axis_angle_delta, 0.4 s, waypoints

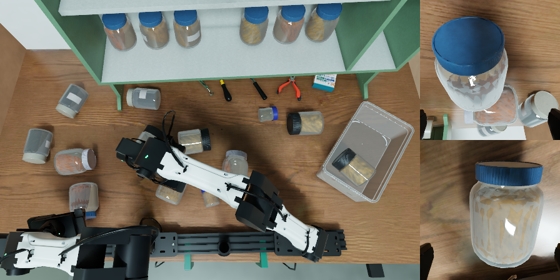R 194 179 125, 2 5 -100, -36 -93 -5, 92. L 86 467 125, 48 15 -86, -18 98 6, 91. Camera 22 34 916, 35 1 -94, -1 -100 -2

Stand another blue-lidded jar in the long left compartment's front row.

right position: -0.6 -0.8 -1.4; rotation: -0.74 0.60 -0.29 3.2; gripper: 9.2
left position: 0.1 -1.3 -1.3; rotation: -0.99 0.00 0.15 3.9; gripper: 9.2
